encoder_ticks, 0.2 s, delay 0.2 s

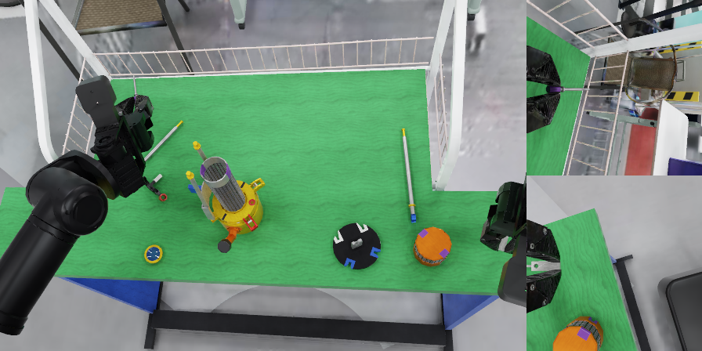R joints -62 -69 80 -79 36 -60 57, 392 -416 67, -2 -3 -100, 26 97 -3, 11. L joints -22 21 -31 -83 51 26 49, 650 244 61, 80 27 -53, 32 -95 0, 8. Camera 160 -200 874, 38 19 -91, 10 -98 -16
1338,1265,2963,1149,2452,1367,2702,11,1796,2281,1694,1108,2628,2340,2609,8

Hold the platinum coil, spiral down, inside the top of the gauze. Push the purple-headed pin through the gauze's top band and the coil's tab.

1300,1278,2979,1232,2211,1306,2801,0,1843,2411,1714,930,2716,2435,2528,0
